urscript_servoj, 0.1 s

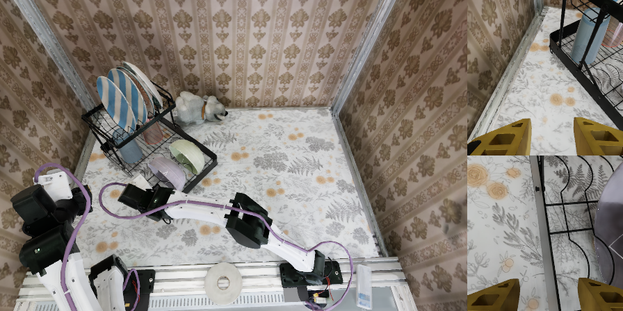R joints 71 139 122 -39 26 18, 265 233 83, 58 32 -75, 63 -76 16, 41. L joints 32 34 54 -54 12 8, 196 385 268, 79 25 -56, 30 -95 0, 30. Camera -136 -34 924, 56 -3 -83, -4 -100 1
servoj([1.2418, 2.4242, 2.1274, -0.6822, 0.4599, 0.3207]) # right
rq_move(148) # right
servoj([0.5644, 0.5853, 0.9452, -0.9500, 0.2106, 0.1408]) # left
rq_move(175) # left

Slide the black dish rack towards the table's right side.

servoj([1.2214, 2.4651, 2.1499, -0.6402, 0.4413, 0.2923]) # right
rq_move(149) # right
servoj([0.5532, 0.5839, 0.9435, -0.9419, 0.1996, 0.1334]) # left
rq_move(177) # left
